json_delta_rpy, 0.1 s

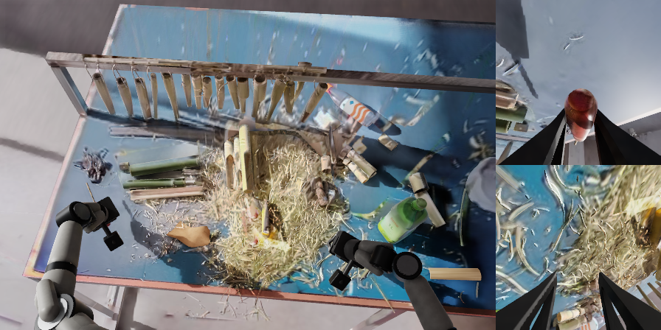R 410 -232 85, 37 29 -88, 34 84 42, 46. L 506 469 64, 29 21 -93, -57 82 1, 29. Camera 42 20 1220, 49 0 -87, 1 -100 0

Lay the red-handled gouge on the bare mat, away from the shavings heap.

{"right": {"position": {"x": 2.5, "y": 10.7, "z": 0.3}, "rotation": {"roll": -1.5, "pitch": 0.0, "yaw": 1.2}, "grip": 0.52}, "left": {"position": {"x": -0.5, "y": 0.0, "z": -7.6}, "rotation": {"roll": 0.0, "pitch": 0.0, "yaw": 0.1}, "grip": 0.00}}
